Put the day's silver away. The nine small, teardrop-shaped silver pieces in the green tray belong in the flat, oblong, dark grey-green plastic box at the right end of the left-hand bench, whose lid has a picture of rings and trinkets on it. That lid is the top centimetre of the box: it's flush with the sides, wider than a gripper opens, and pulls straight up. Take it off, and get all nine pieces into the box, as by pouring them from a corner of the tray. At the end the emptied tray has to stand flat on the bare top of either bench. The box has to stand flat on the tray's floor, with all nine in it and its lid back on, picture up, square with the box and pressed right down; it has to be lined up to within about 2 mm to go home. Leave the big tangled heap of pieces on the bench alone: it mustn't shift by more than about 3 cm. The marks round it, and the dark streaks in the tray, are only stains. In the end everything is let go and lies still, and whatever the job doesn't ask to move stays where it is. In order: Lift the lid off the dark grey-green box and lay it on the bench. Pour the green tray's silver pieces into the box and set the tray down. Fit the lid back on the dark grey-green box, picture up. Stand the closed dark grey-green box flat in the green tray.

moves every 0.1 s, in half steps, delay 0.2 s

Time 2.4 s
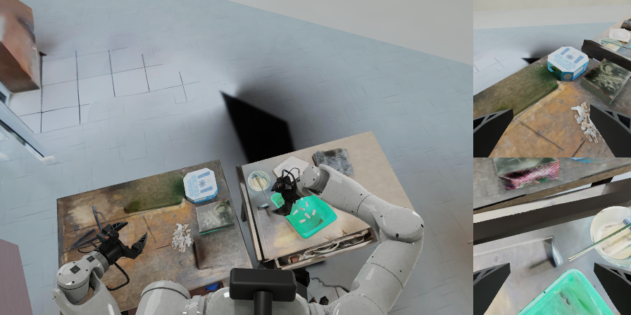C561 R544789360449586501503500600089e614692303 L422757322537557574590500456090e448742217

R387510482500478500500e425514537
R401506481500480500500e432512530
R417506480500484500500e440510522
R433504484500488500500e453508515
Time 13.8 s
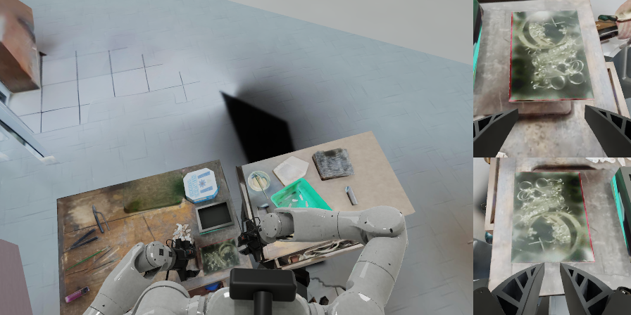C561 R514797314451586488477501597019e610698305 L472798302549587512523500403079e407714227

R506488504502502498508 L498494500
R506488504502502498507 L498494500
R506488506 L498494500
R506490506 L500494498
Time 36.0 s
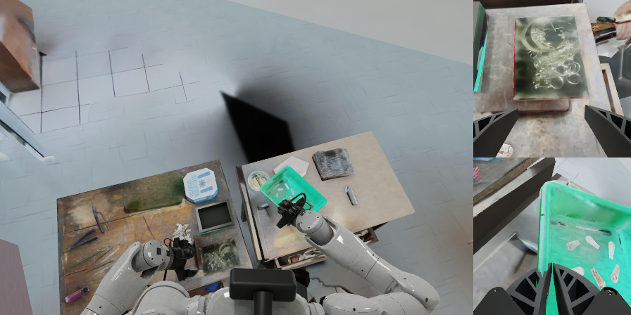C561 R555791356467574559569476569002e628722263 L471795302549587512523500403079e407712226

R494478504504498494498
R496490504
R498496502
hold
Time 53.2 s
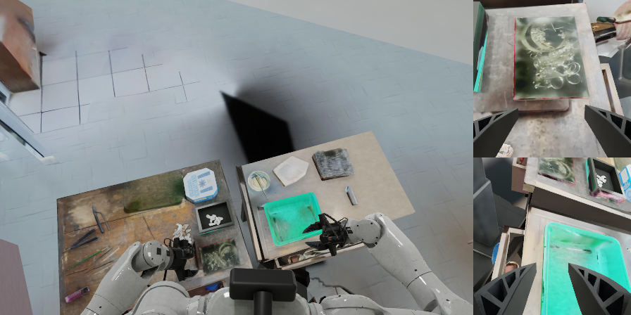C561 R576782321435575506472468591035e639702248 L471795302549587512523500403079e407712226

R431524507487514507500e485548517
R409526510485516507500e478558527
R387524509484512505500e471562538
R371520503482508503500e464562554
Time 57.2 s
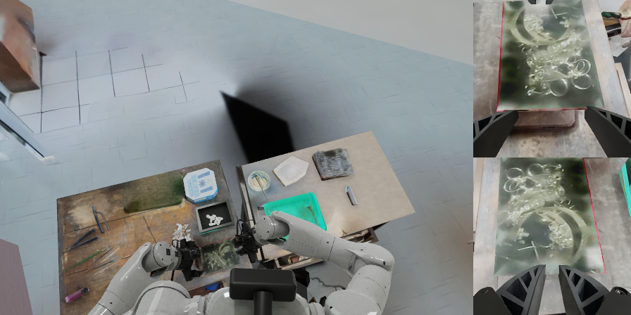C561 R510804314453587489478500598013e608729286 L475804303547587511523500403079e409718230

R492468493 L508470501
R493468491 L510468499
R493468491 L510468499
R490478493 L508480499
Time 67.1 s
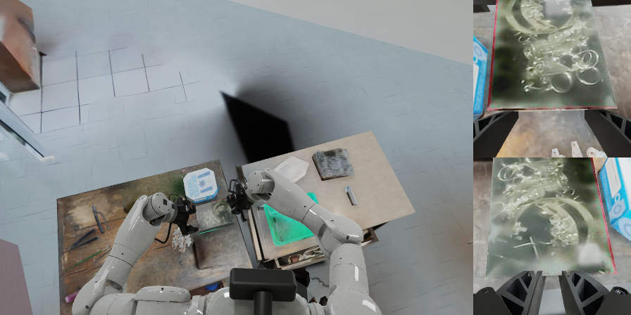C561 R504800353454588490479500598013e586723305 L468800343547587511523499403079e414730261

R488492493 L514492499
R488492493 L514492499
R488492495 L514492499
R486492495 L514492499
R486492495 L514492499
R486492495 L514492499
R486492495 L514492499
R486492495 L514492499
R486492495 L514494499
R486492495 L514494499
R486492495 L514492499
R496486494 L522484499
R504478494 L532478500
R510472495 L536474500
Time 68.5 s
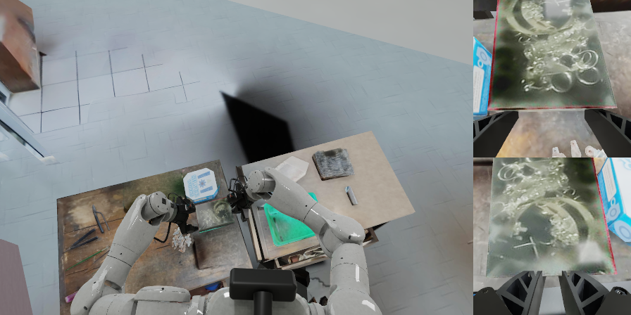C561 R505797353454588490478500598013e588722305 L469797343548587511523500403079e413729261

R510472495 L536472500
R510474495 L538472501
R512474495 L538474501
R514478495 L540476501
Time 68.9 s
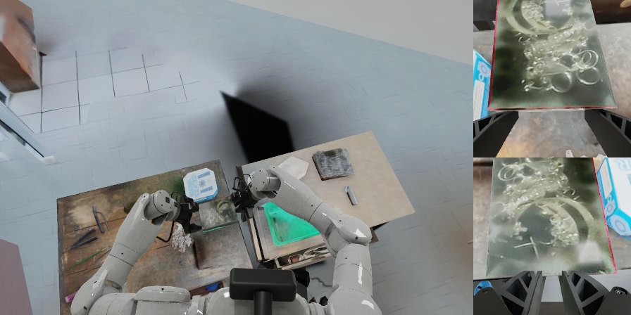C561 R509794353454588490478500598013e592720305 L473794343548587511524499403079e413729262

R514480495 L542478501
R516484493498500504500 L542482499
R516486493 L544484499500504496500e505502516
R516490493 L544488499e507502516
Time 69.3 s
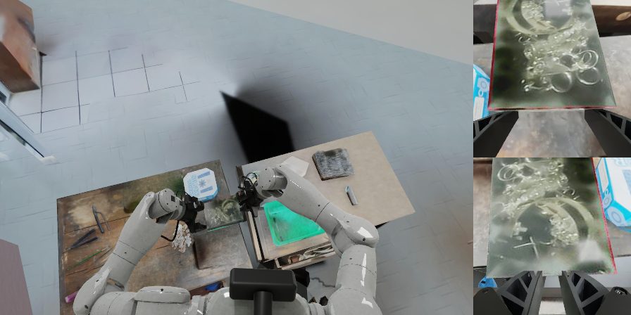C561 R513791353454588490479500598013e596719304 L477791343548587511524499403079e414730263

R516492493 L544490499
R518492493 L544492499
R518494493 L546492499
R518494493 L544490499
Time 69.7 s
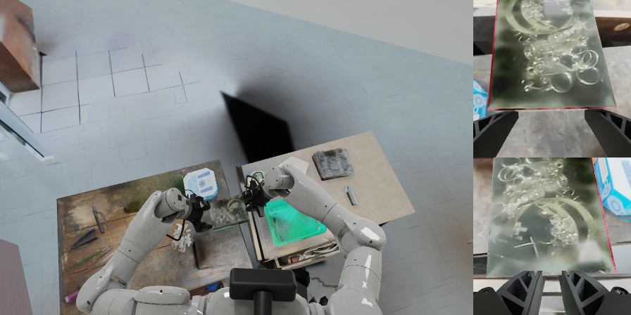C561 R519790353453588490479501598013e600718302 L483790343548587511523499403079e415730266

R518496493 L546490497
R518496493 L546490499
R518496493 L546492499
R518496493 L544490499
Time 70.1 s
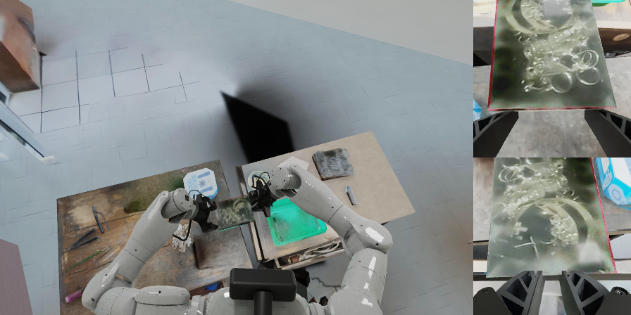C561 R525790353453588490479501598013e604717300 L489790343548587510523499403079e418732267

R518496493500500502500 L544490497
R518496493 L544490497
R518496493 L546490499
R518496493 L546490499
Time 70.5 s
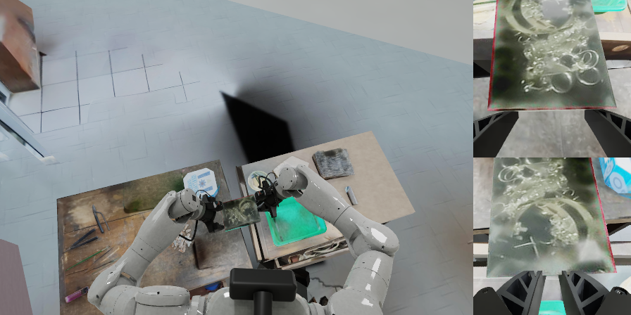C561 R531790353454588490480500598013e608716298 L495790343548587510523499403079e421734269

R518496493 L544490499502504496500
R519496491 L544490497502504496500
R518496493 L546490497
R518496493 L546492497
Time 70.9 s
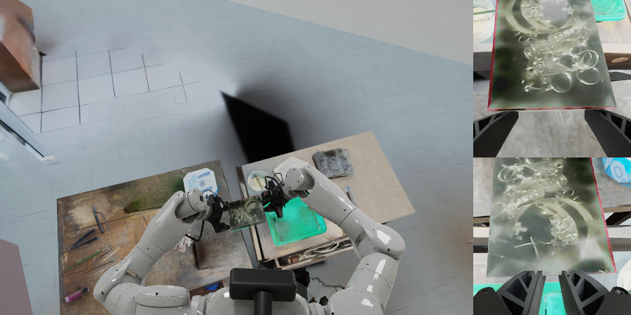C561 R537790352454588490480500598013e611715296 L501790343548587511523499403079e423736271

R518496493 L544490499
R518496493 L544490497
R516496493 L544492499
R516496493 L544492497
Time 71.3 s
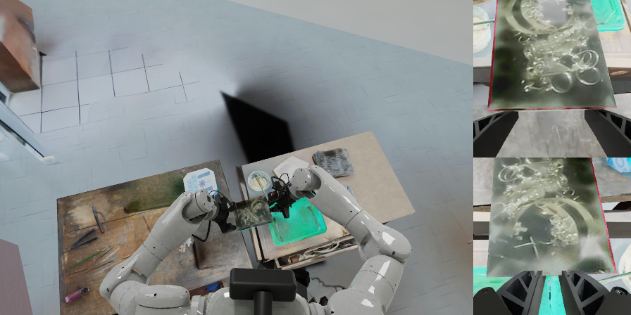C561 R543789352454588490480500598013e614714294 L507790342548587511523499403079e427738273

R516496493 L544492497e532518508
R516496493 L544492499e534518506
R518496493 L544492497
R516496493 L544490497
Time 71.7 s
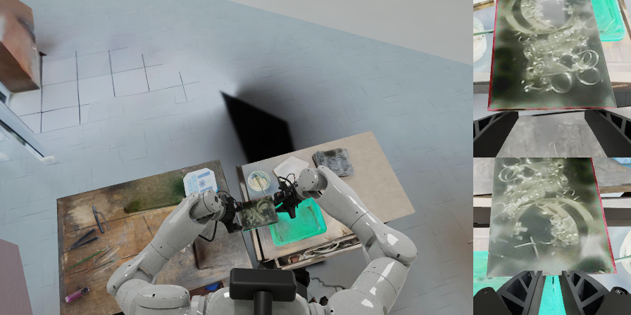C561 R549789352454588490480500598013e617713292 L513790342548587511522500403079e431740275

R516496493 L544490497500504496500
R518498493498500504500 L544490499
R518498493 L544490497
R518498495 L544490497
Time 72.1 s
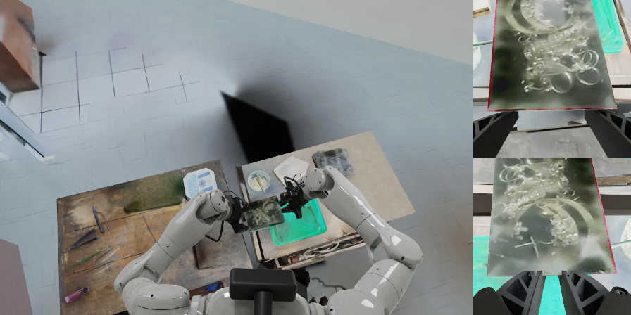C561 R555789352454588490480500598013e619712290 L519790342548587510522499402079e435742276

R516496495e512486495 L544490499e536514504
R518496495e512484495 L544490499e538516503
R518498495 L546490497
R516498493 L544490495
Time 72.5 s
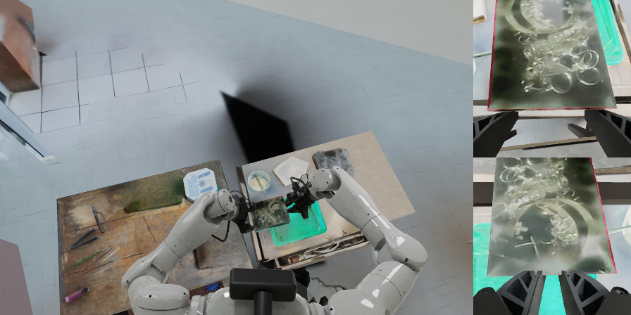C561 R561789351453588490480501598013e621710289 L525790342548587510521500402079e440743278

R518498493 L544490497
R518498495500500504500 L544490497
R518498495 L544490497
R516498495 L544490497
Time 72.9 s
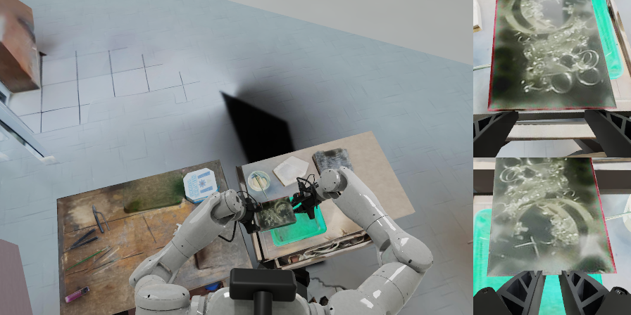C561 R567789351454588490480500598013e623709287 L531790342549587510522499402079e445745279

R516496495 L544488499
R516496495 L542488499502504498500e540510501
R516498495 L542488499e542510499
R518498495 L546490495
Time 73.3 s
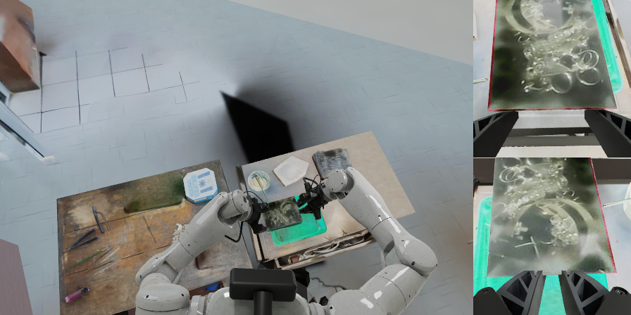C561 R573789351453588491481500598013e625708285 L536790342548587510521499402079e449746280

R516498495e508486499 L542490495
R506498496e506486500 L532490496
R504498496 L530488498
R506498496 L532490498
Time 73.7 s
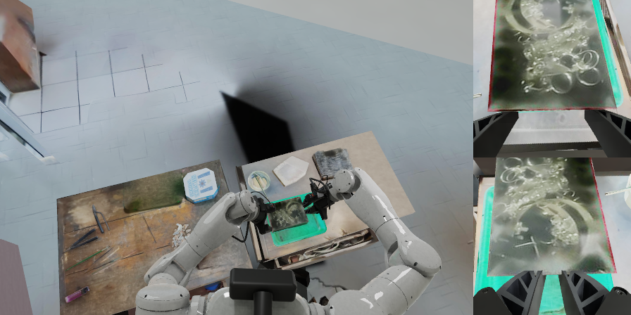C561 R578789351453588490481500598013e626706284 L542790342548587510521500402079e455747280

R506498496 L534490498e530506496
R504498496 L532490498e532506494
R504500496 L532492496
R502500496498500504500 L528492496
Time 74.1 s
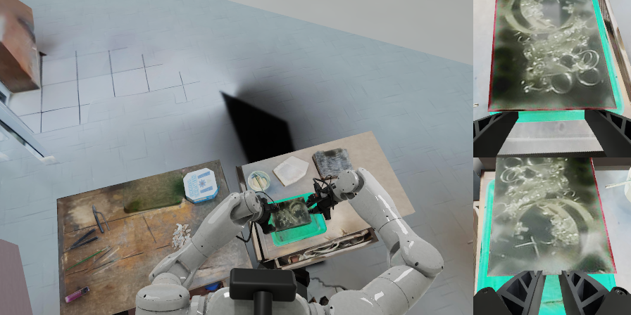C561 R582789351453588491481500598013e627705284 L545791342548587510521500402079e458747281

R500500496 L526492498
R498502496 L526494498
R498502496 L524494498
R496504496 L522492495e525504492
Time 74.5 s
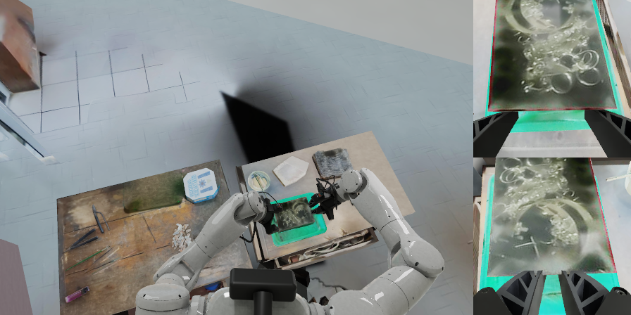C561 R584790351453588491481501598012e627705284 L548791342548587510521499402079e461748280

R496504496 L522492497e527506490
R496504496e502490502 L524494494
R494504494e502488502 L522494495
R494500496 L520492497
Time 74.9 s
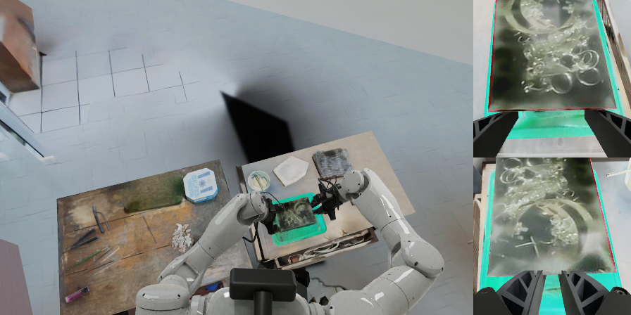C561 R586791350453588491482501598012e627705284 L550792342548587510521500402079e464748279

R492500497 L520492497
R494500498 L520492497
R494502498 L520494497
R494502496 L520494497e525504490
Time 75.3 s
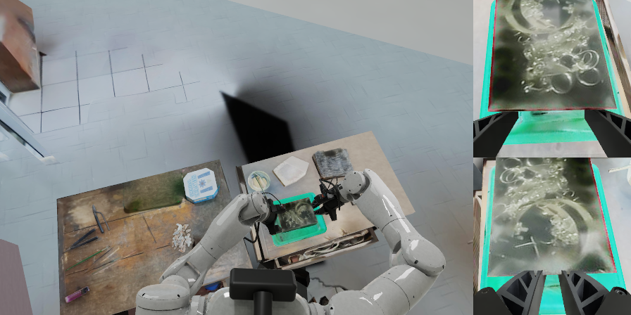C561 R588791350453588491482501598012e628704284 L551792342548587510521500402079e466749279

R492504495 L520494497e525504488
R494504496 L520494495
R494504496 L520494495
R492504495 L518494495
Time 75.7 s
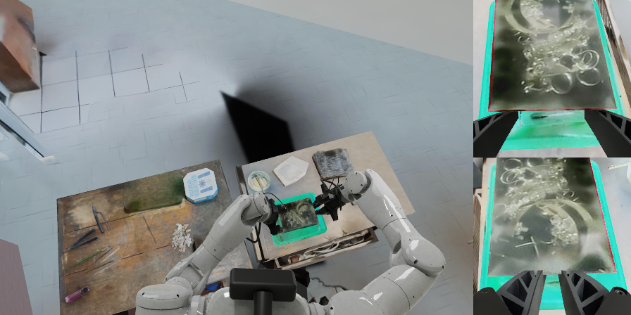C561 R589792350453588491482501598012e628704284 L553793342548587510521500402079e469749277

R488502495 L516492497
R486502497 L514492497
R486500497 L512490497
R486500497 L512490497
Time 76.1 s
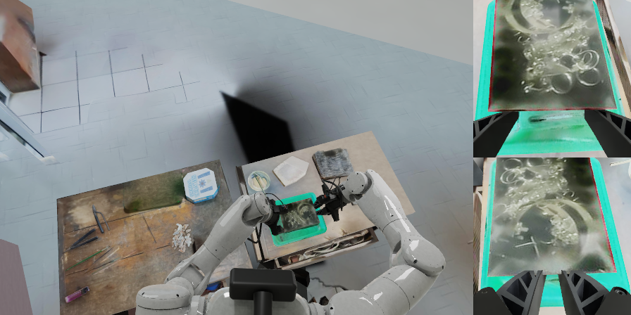C561 R590792350453588491482501598012e627704284 L554794342548587510521500402079e469749277

R486500497 L512490497
R486500497 L512490497
R486500497 L512490497
R486500497 L512490497
R486500497 L512490497
R486500497 L512490497
R486500497 L512490497
R486500497 L512490497
R486500497 L512490497
R486512497500500506500 L512498499500504498500
R486522497501500508500 L512506499500504500500
R486526497502500506500 L512512499502504502500
R486526499 L514512499
R486528499 L512516497
